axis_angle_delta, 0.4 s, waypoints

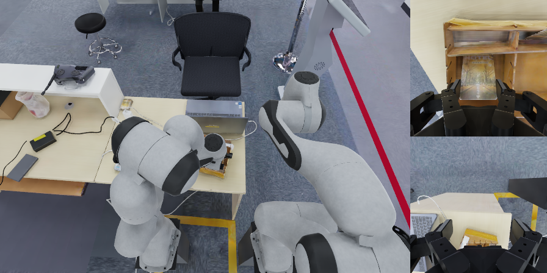R 338 -249 339, 4 -1 -100, -100 0 -4, 85. L 364 -14 108, 35 -10 -93, 25 97 -1, 50. Camera -185 17 1130, 54 4 -84, 4 -100 -2

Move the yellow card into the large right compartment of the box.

left position: 0.1 0.3 0.0; rotation: 0.76 0.56 0.33 0.3; gripper: 1.0
